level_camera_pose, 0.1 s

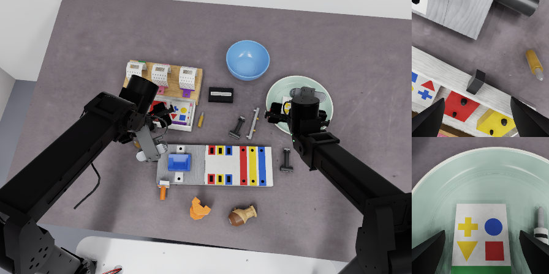R 262 740 328, 14 70 70, 98 -1 -19, 74. L -155 691 260, 4 96 26, -92 13 -36, 64. Camera 763, 0 95 31, 100 0 0
R565685332514570570598499481074 L461673315504596526408513464064

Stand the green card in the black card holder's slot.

R566687332514570570598499481074 L461673315504596526408513464063
